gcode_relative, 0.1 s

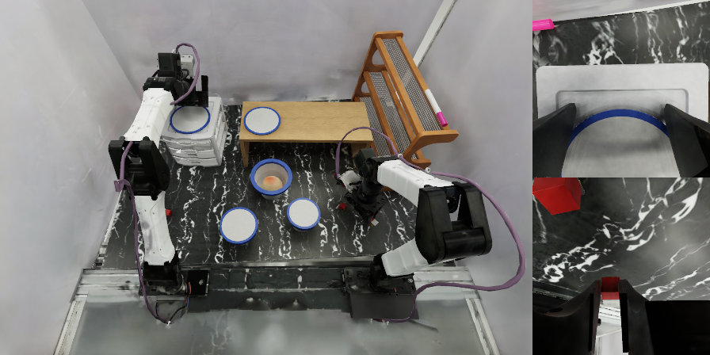R 195 -306 43, -5 -4 -100, 63 -78 0, 18. L 585 283 191, 73 -6 -68, -8 -100 0, 88. Camera -122 11 846, 51 2 -86, 0 -100 -2

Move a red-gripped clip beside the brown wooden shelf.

T1 G91 G1 X4.6 Y-1.5 Z-1.2 A0.0 B0.0 C5.7 S0.0
T2 G91 G1 X0.0 Y0.0 Z0.0 A0.0 B0.0 C0.0 S87.7
